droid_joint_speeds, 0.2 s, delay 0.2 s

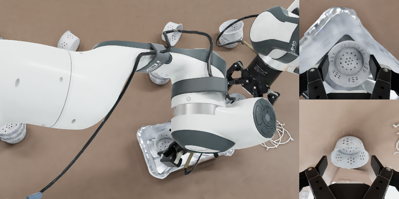R joints -2 9 8 -126 21 118 40, 460 -279 34, -30 30 -90, -71 -70 0, 88. L joints -32 36 -46 -94 44 96 -154, 333 -90 39, 20 39 -90, 91 -41 2, 68. Camera 2 -2 867, 48 -4 -88, 4 -100 7

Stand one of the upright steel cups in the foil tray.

[0.00, 0.00, 0.00, 0.00, 0.00, 0.00, 0.00, 0.00, -0.04, -0.04, 0.06, -0.01, -0.05, 0.03, 0.02, 0.69]
